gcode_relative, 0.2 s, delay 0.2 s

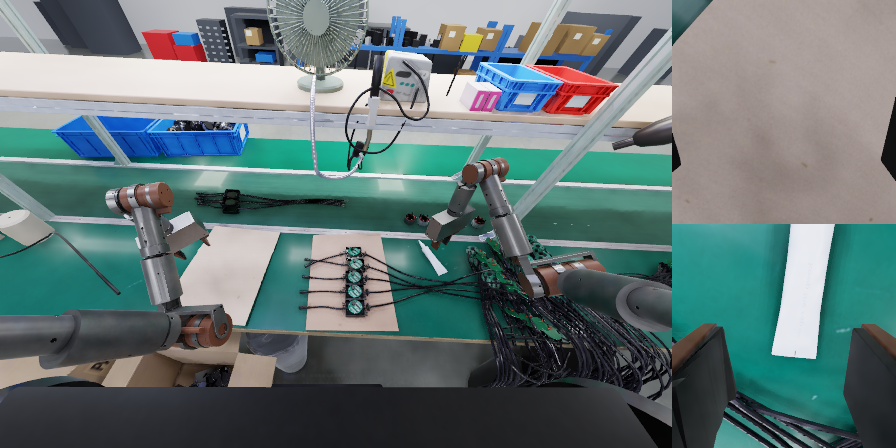R 619 -396 120, -5 -7 -100, 46 -89 4, 38. L 571 447 125, 26 0 -97, 59 -79 16, 72. Base. Head 0 49. Camera 150 0 720, 67 -3 -74, 0 -100 4

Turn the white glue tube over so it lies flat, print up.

T1 G91 G1 X13.2 Y15.6 Z-17.9 A-0.6 B2.6 C-2.0 S38.2
M100 (base) 0.0 0.0 0.1
